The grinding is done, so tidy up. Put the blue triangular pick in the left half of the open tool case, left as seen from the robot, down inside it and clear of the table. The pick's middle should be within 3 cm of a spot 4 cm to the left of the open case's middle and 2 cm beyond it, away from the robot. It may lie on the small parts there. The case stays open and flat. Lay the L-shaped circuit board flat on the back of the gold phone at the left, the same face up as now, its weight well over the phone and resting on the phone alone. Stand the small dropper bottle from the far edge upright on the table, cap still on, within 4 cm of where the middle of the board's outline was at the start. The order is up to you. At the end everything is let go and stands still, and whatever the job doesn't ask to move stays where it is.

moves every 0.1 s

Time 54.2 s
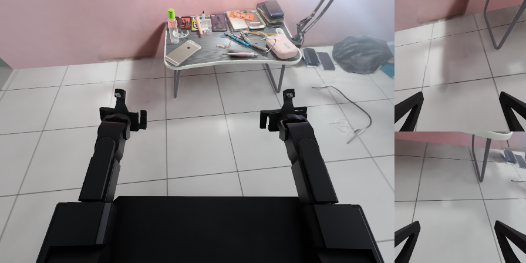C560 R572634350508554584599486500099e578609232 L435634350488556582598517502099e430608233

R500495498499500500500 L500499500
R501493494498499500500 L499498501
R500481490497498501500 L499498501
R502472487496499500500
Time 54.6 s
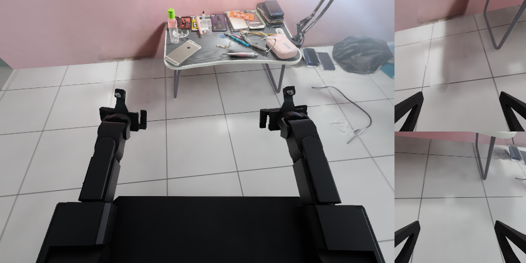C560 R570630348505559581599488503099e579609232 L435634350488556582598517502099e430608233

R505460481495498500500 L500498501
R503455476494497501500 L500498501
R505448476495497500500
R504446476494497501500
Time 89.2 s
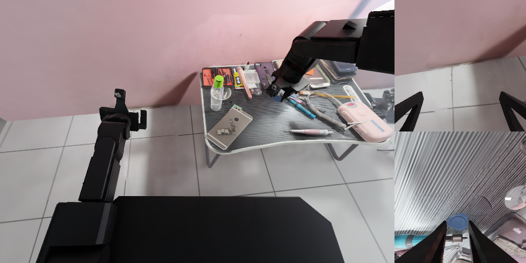C560 R573625358500600500439500579028e593527308 L434632347487556582598517504099e432606230

R500498498500500501490
R500498498500500501492
R500498499500501501495
R500498499500500501495
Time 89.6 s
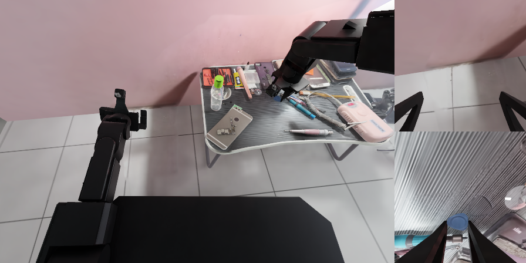C560 R573625358500600500439500579027e593527308 L434632347487556582598517504099e432606230

R499497497500500501505
R497496496
R493496493
R490496491
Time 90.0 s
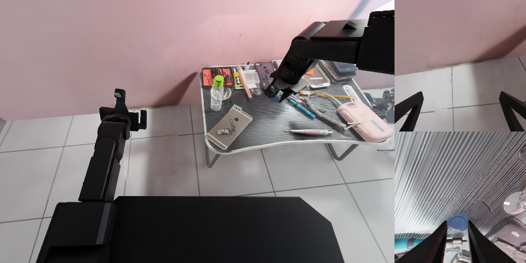C560 R571625357500600500439500579027e594527308 L434632347487556582598517504099e432606230

R492491492
R494486493
R495477499
R494468505
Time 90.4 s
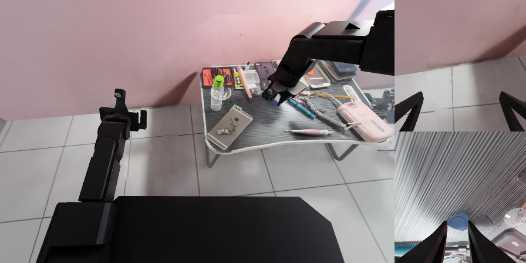C560 R568623352500600497438503579027e596526307 L434632347487556582598517504099e432606230

R494467509
R495468512504501501500
R499480508
R502487505
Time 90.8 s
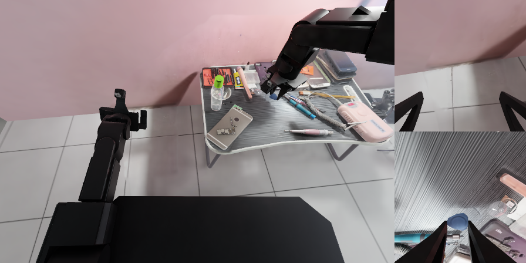C560 R566617354500600499439501579027e596523307 L434632347487556582598517504099e432606230

R504489505
R504489505
R503489506
R503489506
R502490505
